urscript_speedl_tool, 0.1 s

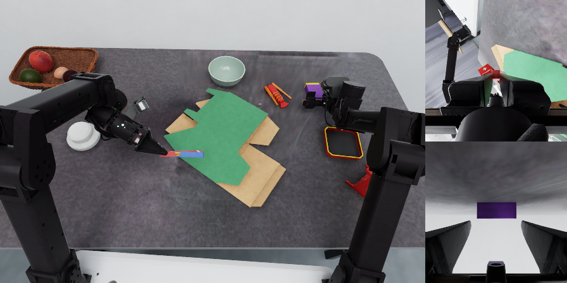R 404 686 630, -6 50 86, -100 0 -6, 71. L -114 573 320, 82 48 -32, -22 77 60, 12. Camera 717, 2 85 53, 100 -3 0

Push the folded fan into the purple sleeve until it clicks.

speedl(in_tool([0.000, 0.007, 0.016, 0.03, 0.01, 0.00]), a=5) # right
rq_move(45) # right
speedl(in_tool([0.000, 0.000, 0.000, 0.00, 0.00, 0.00]), a=5) # left
rq_move(255) # left
